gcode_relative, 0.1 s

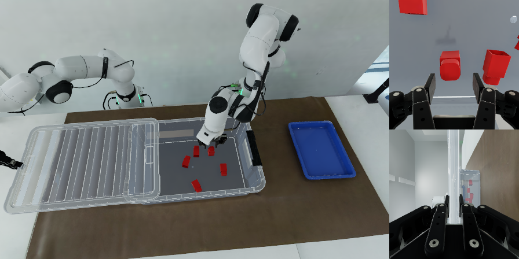R 551 -768 183, 34 94 0, -1 0 -100, 18. L 474 63 73, -3 -2 -100, 0 -100 2, 54. Camera 978 -64 1036, -53 5 -84, 9 100 0

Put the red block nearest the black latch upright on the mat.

T1 G91 G1 X0.0 Y0.0 Z0.0 A0.0 B0.0 C0.0 S0.5
T2 G91 G1 X-0.1 Y0.1 Z-6.3 A0.1 B-0.1 C0.2 S54.0
